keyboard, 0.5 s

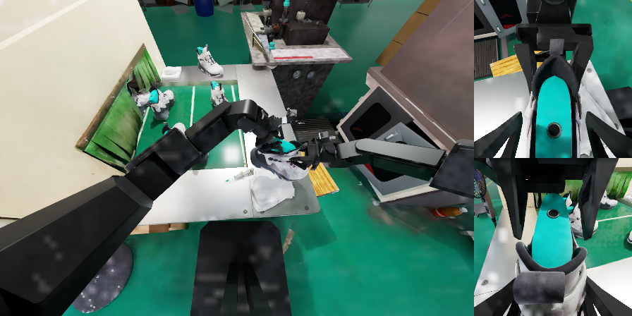R 190 416 258, -96 20 18, 18 0 98, 53. L 152 378 267, 73 66 -15, -19 -2 -98, 66. Base. Camera 616, 0 87 49, 100 0 0

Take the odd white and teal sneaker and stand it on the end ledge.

R> d1 f1 w1 x30 L> r1 s1 x52
